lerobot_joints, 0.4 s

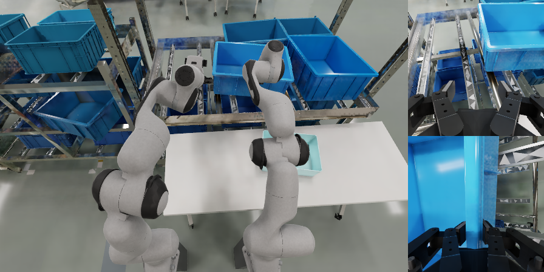R joints -4 47 -3 -48 4 117 46, 849 -323 281, 37 0 -93, -92 14 -37, 13. L joints 5 5 -25 -101 14 149 -61, 702 16 432, 69 -15 -71, -21 -98 0, 63. Camera -104 6 1182, 54 0 -84, -4 -100 -3
{"right_j1.pos": -3.5, "right_j2.pos": 46.8, "right_j3.pos": -2.8, "right_j4.pos": -48.5, "right_j5.pos": 4.3, "right_j6.pos": 116.9, "right_j7.pos": 46.3, "right_grip.pos": 15, "left_j1.pos": 4.6, "left_j2.pos": 5.0, "left_j3.pos": -24.7, "left_j4.pos": -100.8, "left_j5.pos": 13.8, "left_j6.pos": 149.5, "left_j7.pos": -61.0, "left_grip.pos": 74}

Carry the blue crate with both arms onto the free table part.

{"right_j1.pos": -3.1, "right_j2.pos": 43.2, "right_j3.pos": -2.8, "right_j4.pos": -53.3, "right_j5.pos": 4.1, "right_j6.pos": 119.3, "right_j7.pos": 45.7, "right_grip.pos": 1, "left_j1.pos": 3.8, "left_j2.pos": 7.4, "left_j3.pos": -24.5, "left_j4.pos": -98.1, "left_j5.pos": 17.0, "left_j6.pos": 147.8, "left_j7.pos": -63.9, "left_grip.pos": 74}
